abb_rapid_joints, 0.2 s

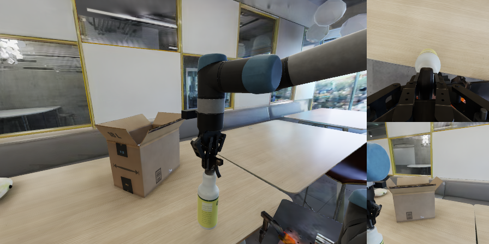R joints -164 -108 122 -104 -90 2, 299 226 278, 0 1 -100, 23 -97 -1, 21. Camera -43 467 503, 88 -41 -23, -42 -91 -2
MoveAbsJ [-164.2,-107.9,121.9,-104.0,-89.6,2.2], vmax, fine, tool0;
g_MoveTo 20.5;

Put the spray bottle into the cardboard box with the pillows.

MoveAbsJ [-164.3,-110.4,114.2,-95.7,-89.3,11.1], vmax, fine, tool0;
g_MoveTo 0.0;
